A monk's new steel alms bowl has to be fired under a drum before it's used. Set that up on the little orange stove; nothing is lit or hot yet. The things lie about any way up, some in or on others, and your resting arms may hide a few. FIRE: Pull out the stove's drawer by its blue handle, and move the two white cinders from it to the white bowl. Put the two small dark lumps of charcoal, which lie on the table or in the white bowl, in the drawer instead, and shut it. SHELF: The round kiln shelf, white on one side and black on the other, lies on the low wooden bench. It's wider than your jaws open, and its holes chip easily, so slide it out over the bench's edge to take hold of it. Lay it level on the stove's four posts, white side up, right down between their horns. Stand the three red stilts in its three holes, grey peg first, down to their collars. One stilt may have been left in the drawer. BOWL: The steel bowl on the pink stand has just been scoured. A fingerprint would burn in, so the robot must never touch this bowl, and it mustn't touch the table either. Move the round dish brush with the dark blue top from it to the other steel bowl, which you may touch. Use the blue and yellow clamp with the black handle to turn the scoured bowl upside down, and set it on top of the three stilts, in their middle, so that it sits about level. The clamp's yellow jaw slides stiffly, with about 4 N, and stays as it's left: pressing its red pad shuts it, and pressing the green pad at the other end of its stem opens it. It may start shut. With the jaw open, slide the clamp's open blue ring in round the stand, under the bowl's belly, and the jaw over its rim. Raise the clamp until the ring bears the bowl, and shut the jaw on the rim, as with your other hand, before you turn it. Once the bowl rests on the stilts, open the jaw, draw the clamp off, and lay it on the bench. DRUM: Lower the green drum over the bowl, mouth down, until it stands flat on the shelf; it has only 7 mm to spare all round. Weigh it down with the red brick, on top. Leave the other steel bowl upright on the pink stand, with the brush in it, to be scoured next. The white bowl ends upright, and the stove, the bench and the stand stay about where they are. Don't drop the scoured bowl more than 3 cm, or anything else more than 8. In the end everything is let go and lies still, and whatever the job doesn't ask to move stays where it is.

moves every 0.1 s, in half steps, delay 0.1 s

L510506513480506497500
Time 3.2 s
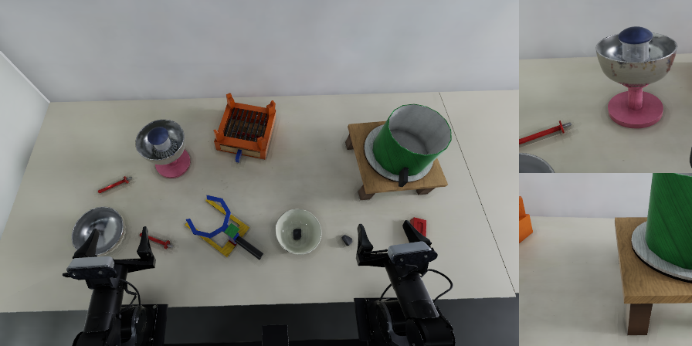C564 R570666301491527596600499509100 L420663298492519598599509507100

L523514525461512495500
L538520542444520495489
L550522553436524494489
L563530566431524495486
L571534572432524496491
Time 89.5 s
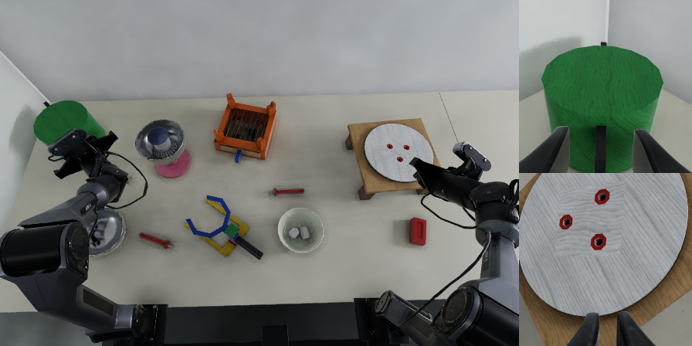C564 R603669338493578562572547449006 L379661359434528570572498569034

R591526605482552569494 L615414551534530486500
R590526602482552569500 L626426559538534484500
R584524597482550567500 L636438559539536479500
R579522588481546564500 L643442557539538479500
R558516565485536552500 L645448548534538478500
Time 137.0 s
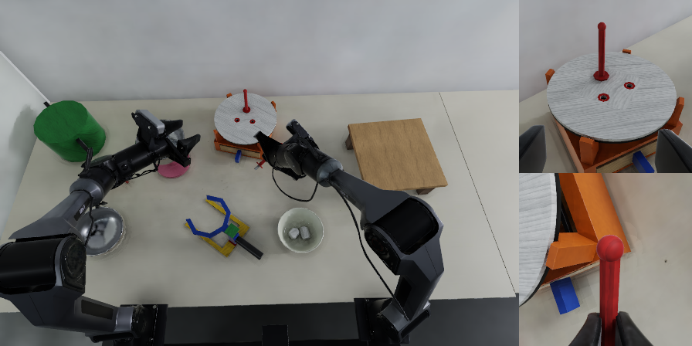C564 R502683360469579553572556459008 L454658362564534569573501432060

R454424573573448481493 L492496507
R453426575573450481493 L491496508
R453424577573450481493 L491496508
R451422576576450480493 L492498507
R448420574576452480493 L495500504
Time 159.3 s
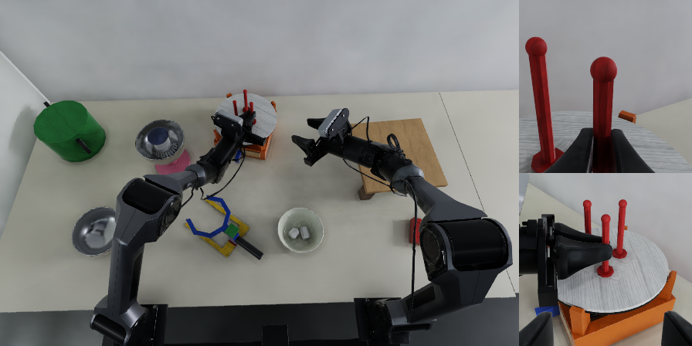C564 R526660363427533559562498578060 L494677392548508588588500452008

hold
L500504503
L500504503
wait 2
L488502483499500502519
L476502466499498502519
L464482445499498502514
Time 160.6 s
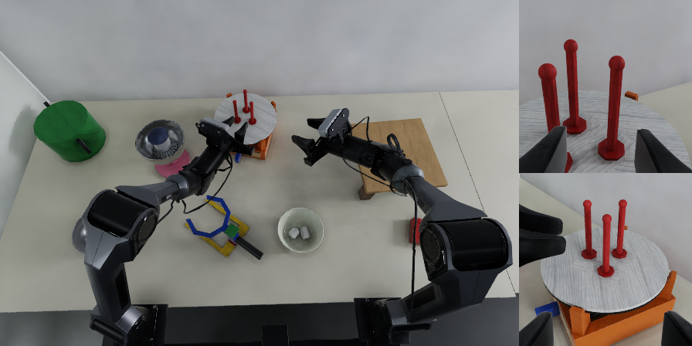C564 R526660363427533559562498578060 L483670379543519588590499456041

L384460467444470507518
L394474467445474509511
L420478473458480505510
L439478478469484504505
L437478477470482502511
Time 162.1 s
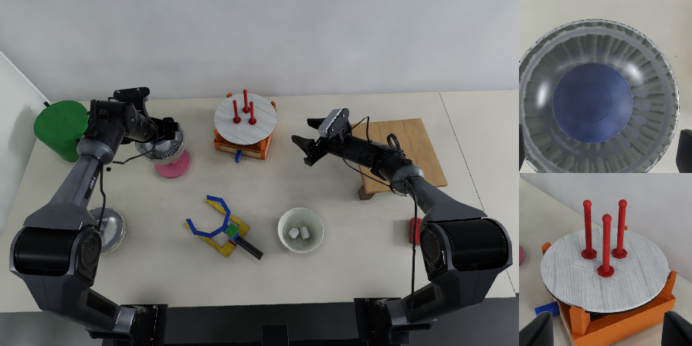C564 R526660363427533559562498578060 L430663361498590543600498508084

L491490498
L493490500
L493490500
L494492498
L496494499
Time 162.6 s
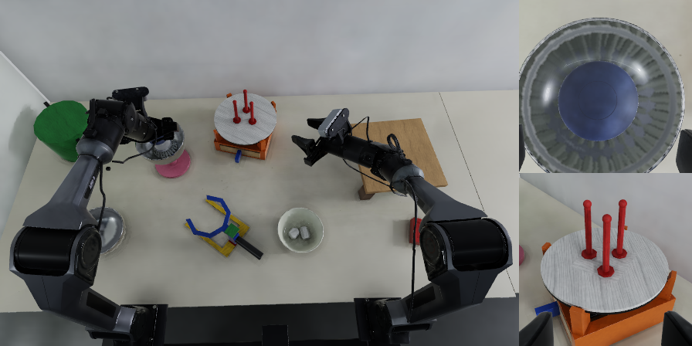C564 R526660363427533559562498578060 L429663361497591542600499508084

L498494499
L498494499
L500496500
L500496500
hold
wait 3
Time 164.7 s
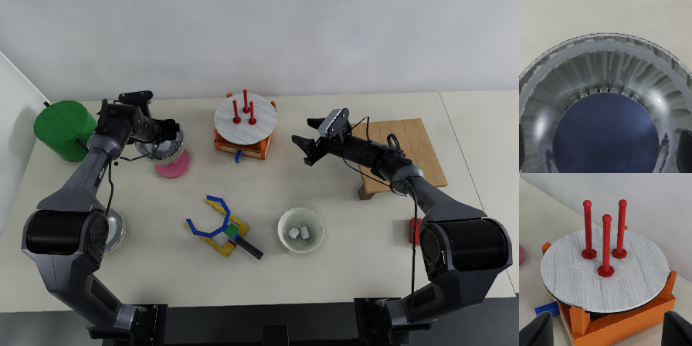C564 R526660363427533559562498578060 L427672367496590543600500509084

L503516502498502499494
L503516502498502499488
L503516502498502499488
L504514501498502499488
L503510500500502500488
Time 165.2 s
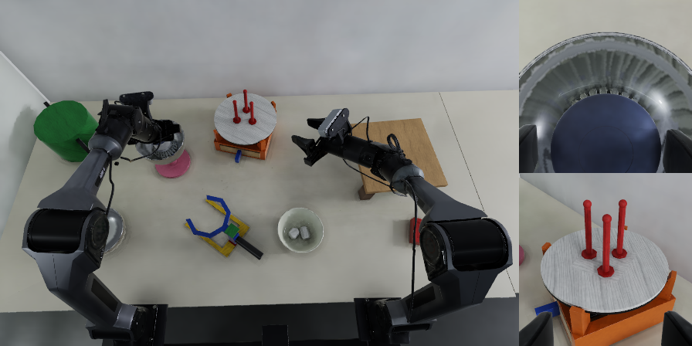C564 R526660363427533559562498578060 L427674367497591542600500509067

L502504501500500500488
L502502501500500500488
L500500500500500500488
L500500500500500500494
L500500500500500500494
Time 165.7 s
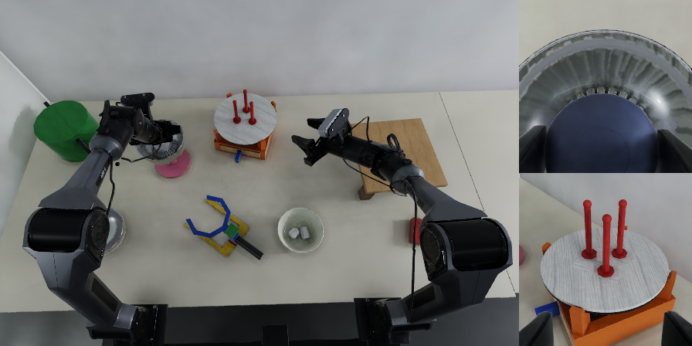C564 R526660363427533559562498578060 L427674367497591542600500508058

L500500500500500500494
L500500500500500500504
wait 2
L501474498
L501448498
L499414494
L499386489500498500500
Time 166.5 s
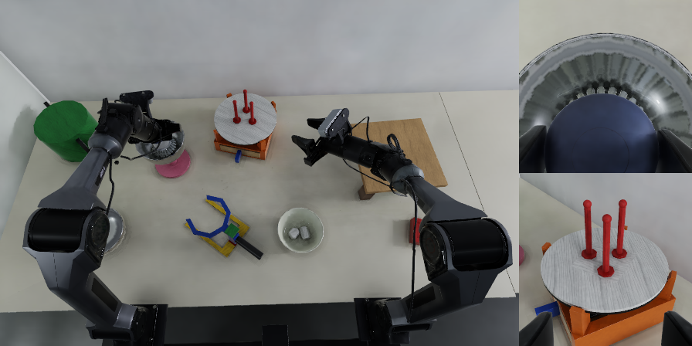C564 R526660363427533559562498578060 L427671367497591542600500508058

L480406444500480500500
L462434402501460498500
L444470373501442498500
L431494364500434500500
L421506366500428500500
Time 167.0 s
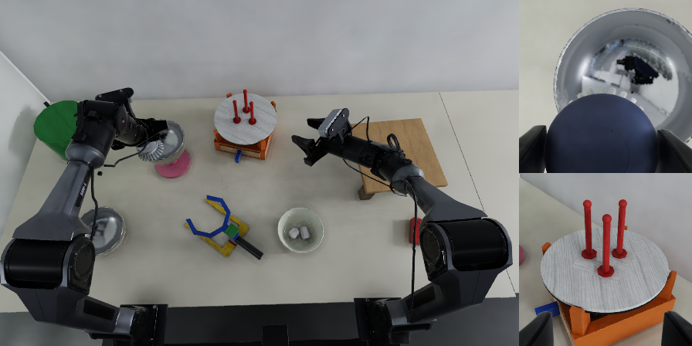C564 R526660363427533559562498578060 L422659353489591539596499529058

L418510371502426501500
L414518376503424502500
L411526376503422502500
L409536379502420501500
L408542384502420501500
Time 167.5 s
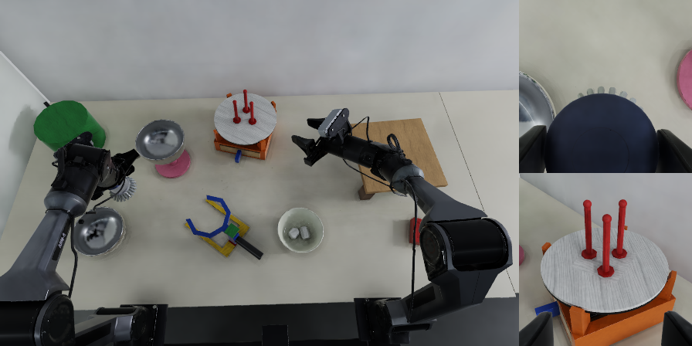C564 R526660363427533559562498578060 L405666324469592526565500576058

L410548398502424501500
L413552410502426504500
L431542439504444505500
L448532460505458504500
L469516481505478504500
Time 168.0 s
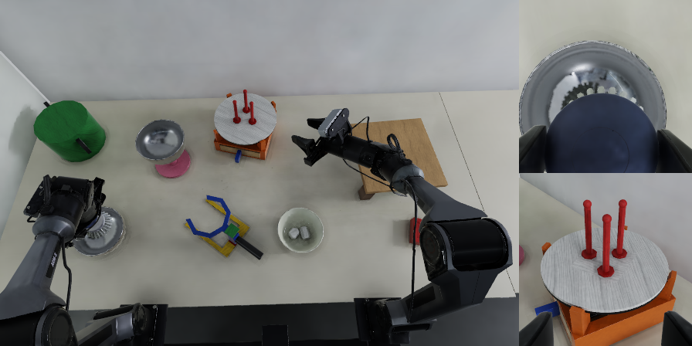C564 R526660363427533559562498578060 L390676307460591509523500597058

L483506492502490504500
L491500498
L493498500
L494498498
L494498498
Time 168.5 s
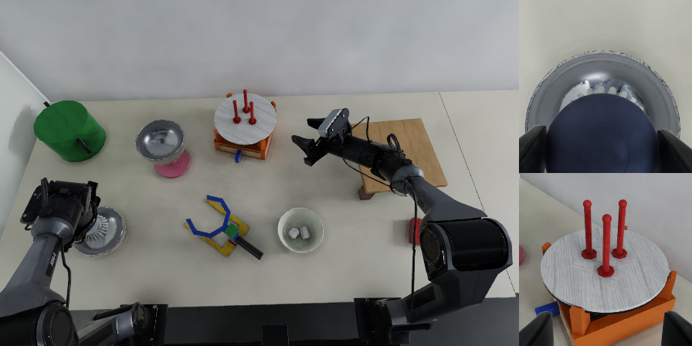C564 R526660363427533559562498578060 L389677306459591508519500598058

L496498499
hold
hold
hold
hold
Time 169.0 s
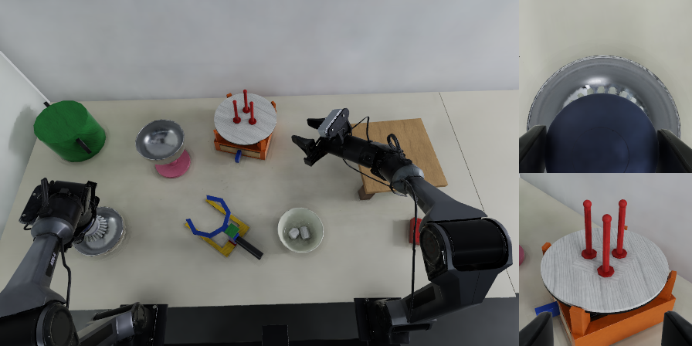C564 R526660363427533559562498578060 L388677306458591508519500598058

L500522500
L500544500
L499566502
L499576504
L501566506
L501554506
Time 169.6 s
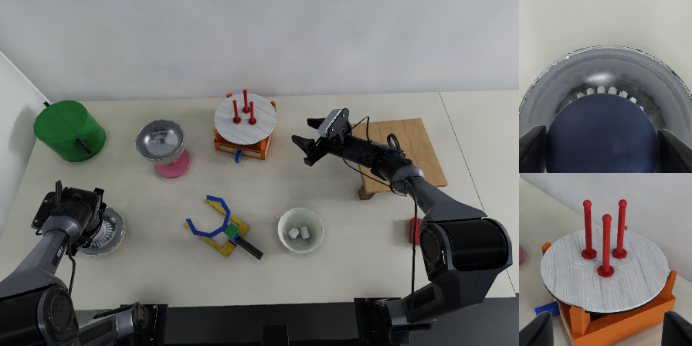C564 R526660363427533559562498578060 L388689306458591507518501598058

L501538506
L502528504
L502516501
L502508501
L503504500498502499521
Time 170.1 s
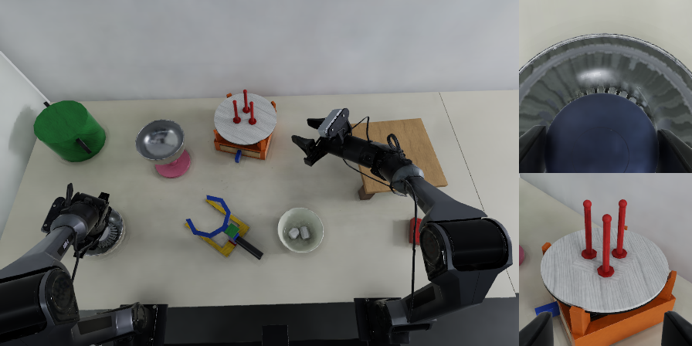C564 R526660363427533559562498578060 L388694307458590508518500598058

L503504500498500499521
L504504498498500499512
L503504500
L503502500
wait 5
L512478497
L521456496
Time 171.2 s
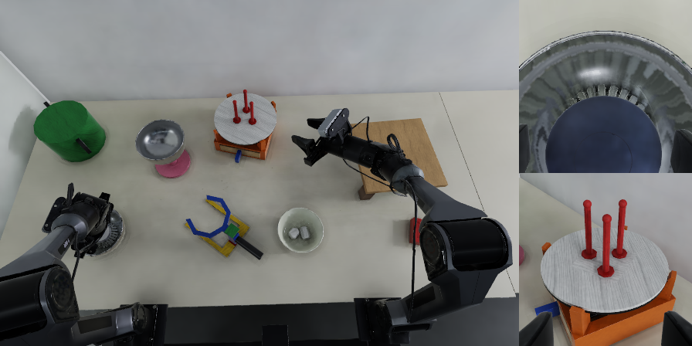C564 R526660363427533559562498578060 L388694307458591508519500598078

L543432493500510500500
L559416490500518500500
L584434489496542499494
L601458487494560498494
L613476488491572498488
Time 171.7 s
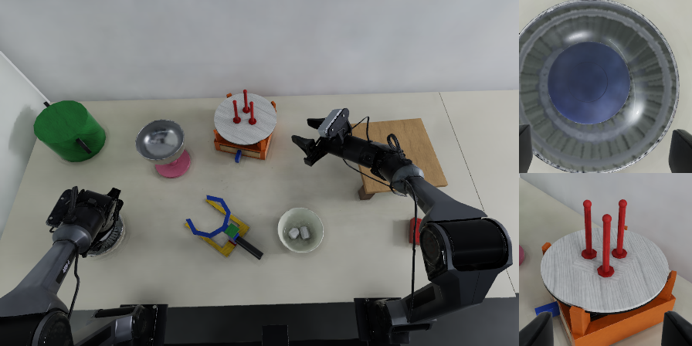C564 R526660363427533559562498578060 L400683306461591514534500594074

L615486485491576498491
L613488484490578500489
L613488484490578500493
L613488484491578498490
L613488484491578498493
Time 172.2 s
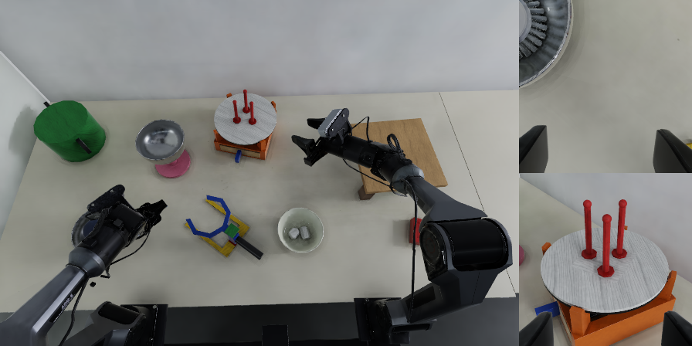C564 R526660363427533559562498578060 L427680304477593528582504556055

L614484487492578497490
L616482491494580498493
L617482492494580498492
L617484492494580498495
L619484490494580498500
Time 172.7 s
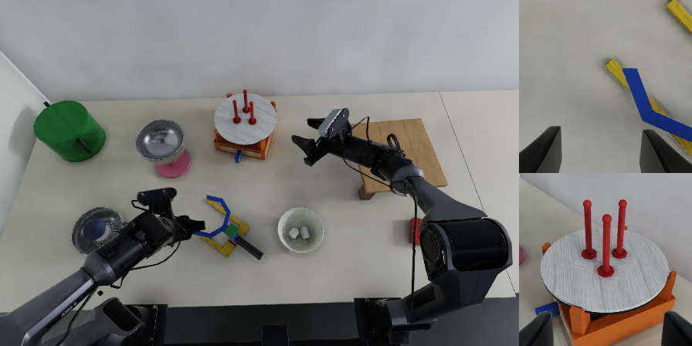C564 R526660363427533559562498578060 L448678302493595531600504508042

L620484491495580496500
L620484494496578495500
L618484495495578494500
L595486498496562495500
L574488499498548496500
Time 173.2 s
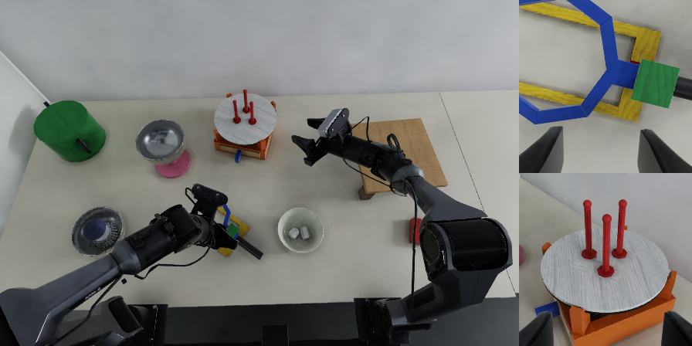C564 R526660363427533559562498578060 L472676300512597522587501450041

L543490500501526496500
L523492503501512496500
L510492503
L508492506
L508492506
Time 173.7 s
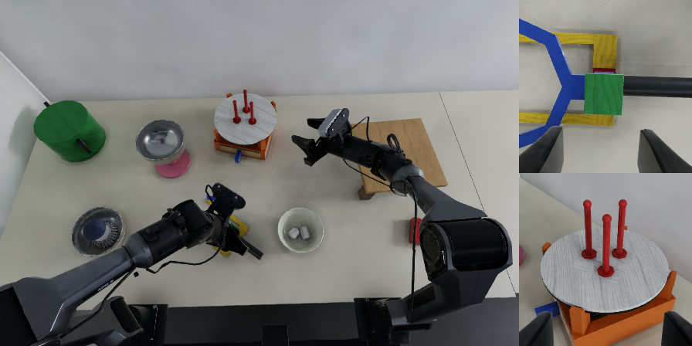C564 R526660363427533559562498578060 L477676299514597520581500441041

L505492506
L504494505
L502496504
L502498504
hold
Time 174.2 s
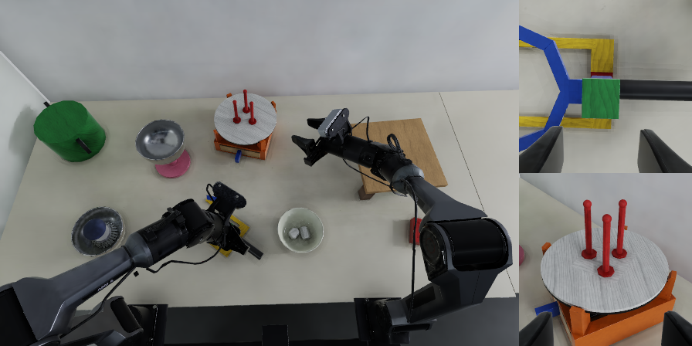C564 R526660363427533559562498578060 L477675300516597520580499441041

hold
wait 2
L502518504
L504536511
L505554514
L503566512
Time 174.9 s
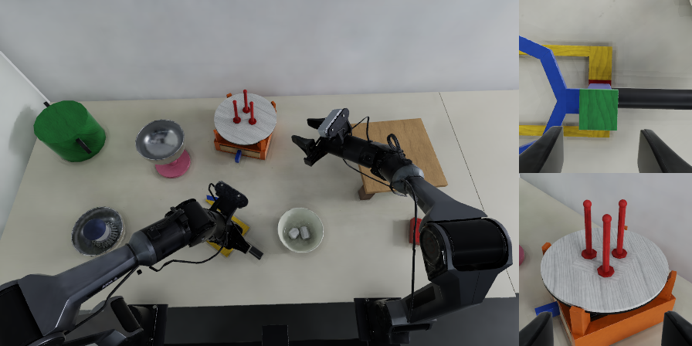C564 R526660363427533559562498578060 L479679301517596521580499440041

L503560510
L501550508
L501536506
L499528504
L497518500
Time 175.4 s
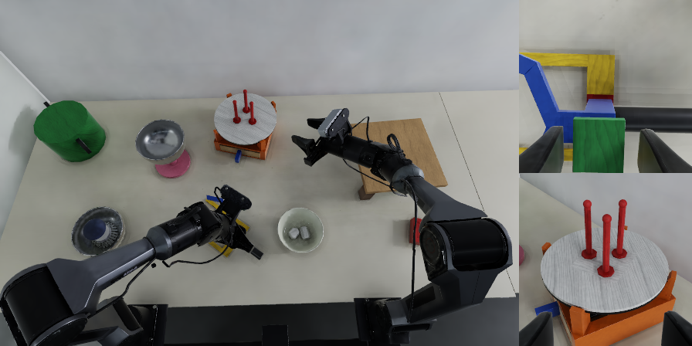C564 R526660363427533559562498578060 L480688303517596521580499440041

L494512498
L492508497500498503460
L492508497499498502460
L492508497499498502474
L492508497499498502474
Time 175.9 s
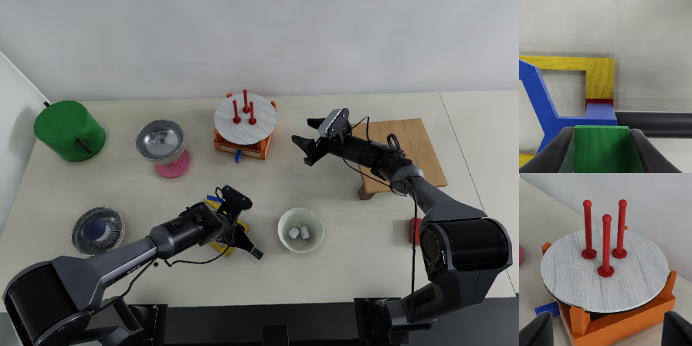C564 R526660363427533559562498578060 L481689304517596521580499441028

L492508497500500503474
L492506497
L495506496
L495506496
L495506496
L494506498
L494506498
L494506498
L495506496
L495506496
L495506496
L494506498
L494506498
L494506498
L495480496
L495454496
L486422505498488496490
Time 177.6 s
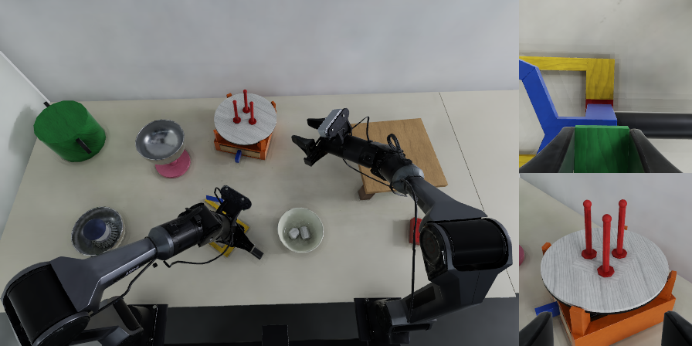C564 R526660363427533559562498578060 L480688304517596521581499442028

L483392519500476487490
R485494493515492491500 L476392537502458474490
R467490487530484480500 L473406545501446466490
R452484481549478469495 L469420547499440462490
R441478475558474464495 L469424547500438460490
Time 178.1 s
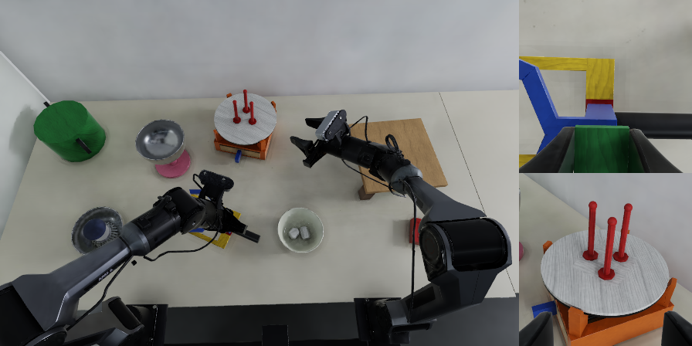C564 R523659362426532559558488580059 L475674309521595525592489463028

R443474476565474462495 L469422547500438460490
R444472477566474460500 L469420550503436460490
R444472477566474460500 L470418552505436458490
R444472477566474460500 L470416552505436458490
R444472477566474460494 L470414555507438458490
